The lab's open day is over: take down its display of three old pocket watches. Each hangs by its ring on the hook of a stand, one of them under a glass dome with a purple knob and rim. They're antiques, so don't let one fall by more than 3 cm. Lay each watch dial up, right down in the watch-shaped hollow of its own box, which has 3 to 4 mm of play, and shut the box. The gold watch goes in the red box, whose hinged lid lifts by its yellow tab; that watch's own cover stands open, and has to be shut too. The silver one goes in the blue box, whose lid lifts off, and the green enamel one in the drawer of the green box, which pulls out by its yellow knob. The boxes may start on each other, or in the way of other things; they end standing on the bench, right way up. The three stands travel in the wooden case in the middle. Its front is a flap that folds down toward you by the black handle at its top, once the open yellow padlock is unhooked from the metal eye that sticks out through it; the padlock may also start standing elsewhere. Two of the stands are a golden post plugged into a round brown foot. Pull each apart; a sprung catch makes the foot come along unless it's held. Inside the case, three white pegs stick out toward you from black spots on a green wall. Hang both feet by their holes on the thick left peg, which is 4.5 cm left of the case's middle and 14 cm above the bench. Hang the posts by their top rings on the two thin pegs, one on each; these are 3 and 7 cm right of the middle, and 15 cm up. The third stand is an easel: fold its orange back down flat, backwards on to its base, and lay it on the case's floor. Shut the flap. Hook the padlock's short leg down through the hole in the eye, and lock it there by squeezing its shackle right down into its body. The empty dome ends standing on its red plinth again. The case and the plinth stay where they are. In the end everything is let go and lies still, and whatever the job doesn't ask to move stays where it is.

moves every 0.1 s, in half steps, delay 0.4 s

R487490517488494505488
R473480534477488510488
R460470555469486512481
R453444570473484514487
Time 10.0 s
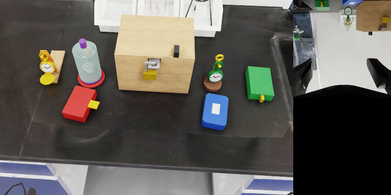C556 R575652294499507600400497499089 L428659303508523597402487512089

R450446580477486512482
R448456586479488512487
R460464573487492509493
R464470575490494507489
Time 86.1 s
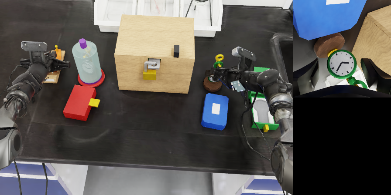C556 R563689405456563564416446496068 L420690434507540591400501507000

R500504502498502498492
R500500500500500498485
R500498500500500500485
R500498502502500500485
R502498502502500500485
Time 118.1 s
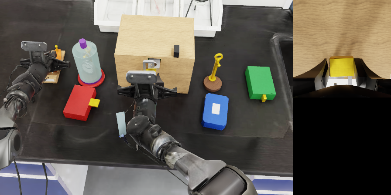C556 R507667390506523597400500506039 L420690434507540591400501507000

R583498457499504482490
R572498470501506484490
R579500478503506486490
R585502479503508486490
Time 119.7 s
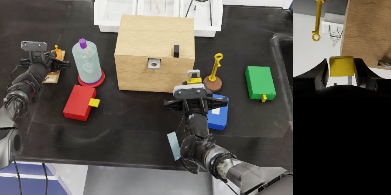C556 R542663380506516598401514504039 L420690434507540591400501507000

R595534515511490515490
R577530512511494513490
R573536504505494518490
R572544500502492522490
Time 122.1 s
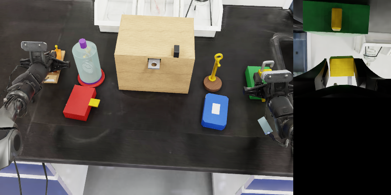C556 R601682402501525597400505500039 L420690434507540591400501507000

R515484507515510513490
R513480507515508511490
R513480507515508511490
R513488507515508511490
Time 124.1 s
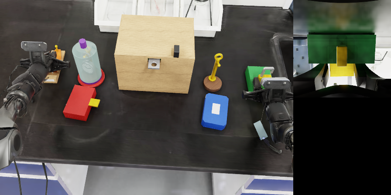C556 R603689403504522597400499505039 L420690434507540591400501507000

R500500500500500500522
R500500500500500500522
R500500500500500500519
hold
hold
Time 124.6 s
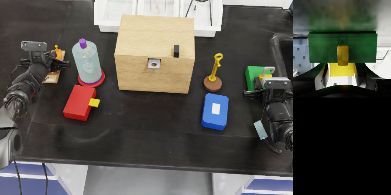C556 R603689403505521598400499505041 L420690434507540591400501507000

hold
hold
R498502472
R498502444496500500500
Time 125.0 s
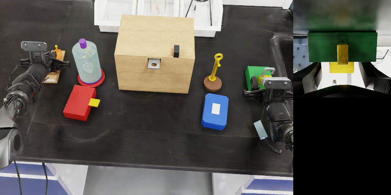C556 R603688403504521598400499505060 L420690434507540591400501507000

R472488444494494502500
R447468458494488506500
R440464475494486506500
R423468486493484509495
R409476493487482507495
R401482496483480507500
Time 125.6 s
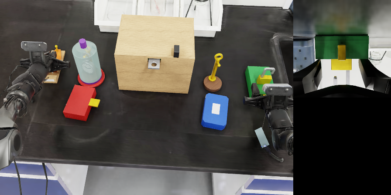C556 R603688396504524597400499505060 L420690434507540591400501507000

R425492494484486505500
R429488489484488505500
R427482488484488505500
R419474486482488505500
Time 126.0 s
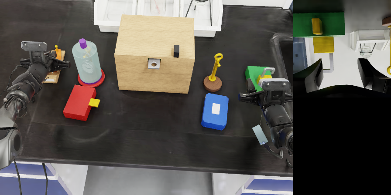C556 R591679395495526597400494496055 L420690434507540591400501507000

R435484487484490503500
R420474480482490501492
R404460473480490500492
R401458469478492500492
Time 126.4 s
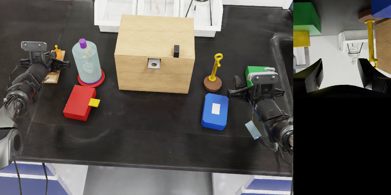C556 R580675394488531594401491490055 L420690434507540591400501507000

R405464469478494498495
R413474471478498496500
R446492476482502495500
R451494484483508491500
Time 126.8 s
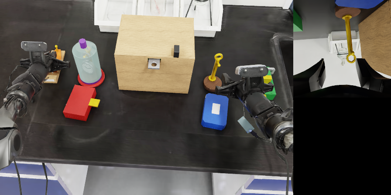C556 R569669392483537592402489486048 L420690434507540591400501507000

R445494490485514485500
R437490491485520483500
R430484497495524482500
R436482507503528484500
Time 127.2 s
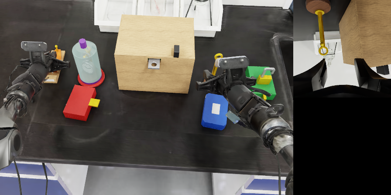C556 R554661388479543588402488482044 L420690434507540591400501507000

R449484514509532485500
R475498514507528483500
R473484512515532485500
R463464513527536486500
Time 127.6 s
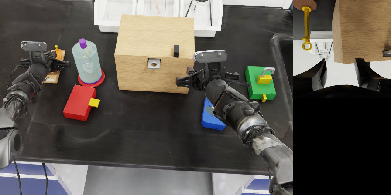C556 R540656388486546588401492488044 L420690434507540591400501507000

R483466511523534486500
R504478506517526485500
R530492504509520483500
R549496506507522483500
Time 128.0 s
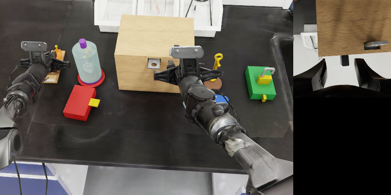C556 R526651390495539592400493497044 L420690434507540591400501507000

R549496506507520483500
R548496504507520481500
R542494505505518484500
R536496501503516488500
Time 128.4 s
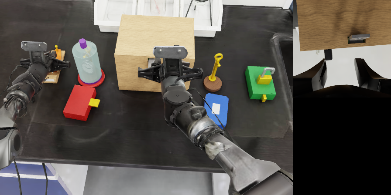C556 R520649390496535594400492499044 L420690434507540591400501507000

R528498500503512492500
R520496498502508494500
R510498499
R506502498
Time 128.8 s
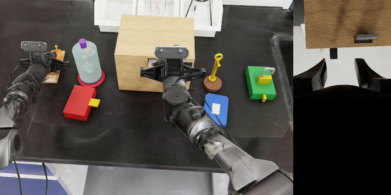C556 R523649391502533594400497504044 L420690434507540591400501507000

hold
hold
hold
hold
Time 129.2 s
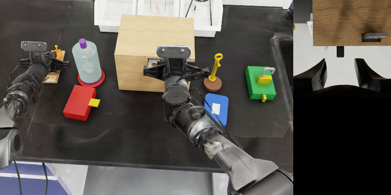C556 R526649391506532595400499507044 L420690434507540591400501507000

R501508518
R505512538
R508516554
R509516562
R504510552
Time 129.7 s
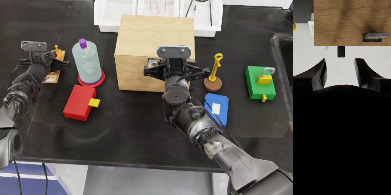C556 R526649391507532594400500507044 L420690434507540591400501507000

R499504540
R496496524502496504500
R493492515502496504500
R493490509502496504500
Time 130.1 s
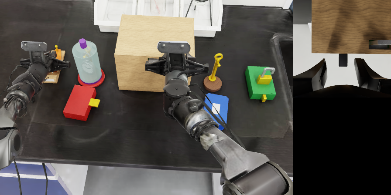C556 R528653400509533594400501509044 L420690434507540591400501507000

R492490505502496504500
R494490504502496504495
R494490504504496504495
R494490504502496504494
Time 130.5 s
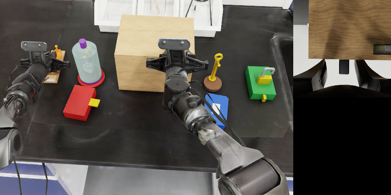C556 R528654402509533594400501509044 L420690434507540591400501507000

R496490502502496504494
R496492502502498502494
R498494500502498502494
R500494500502500500494
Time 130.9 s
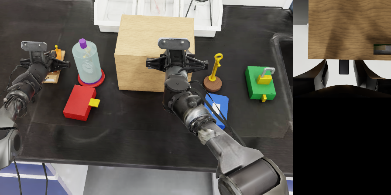C556 R528654402509533594400501509038 L420690434507540591400501507000

R500496500502500500494
R500496500500500500494
R500498500500500500494
R500498498500500500494
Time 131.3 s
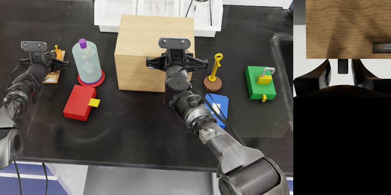C556 R527653403508533594400499508030 L420690434507540591400501507000

R500498498500500500494
R500498500500500500494
R500500500500500500494
R500500500500500500494
